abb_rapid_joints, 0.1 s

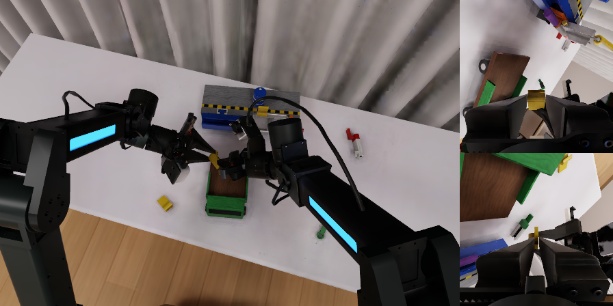R joints 25 123 74 -5 -39 8, 389 70 117, 13 78 -61, -57 56 60, 5. L joints 0 127 76 -30 62 145, 407 106 110, 8 -88 -46, 49 -37 79, 23. Camera 149 6 763, 38 7 -92, 20 -98 0
T_ROB_R: MoveAbsJ [25.5,123.1,74.1,-4.6,-39.5,8.4], vmax, fine, tool0;
T_ROB_R: g_MoveTo 4.5;
T_ROB_L: MoveAbsJ [0.1,127.3,76.1,-30.3,61.5,144.5], vmax, fine, tool0;
T_ROB_L: g_MoveTo 22.8;

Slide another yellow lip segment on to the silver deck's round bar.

T_ROB_R: MoveAbsJ [25.6,123.2,74.2,-4.7,-39.5,8.8], vmax, fine, tool0;
T_ROB_R: g_MoveTo 0.0;
T_ROB_L: MoveAbsJ [0.1,127.3,76.1,-30.4,61.5,144.4], vmax, fine, tool0;
T_ROB_L: g_MoveTo 35.5;
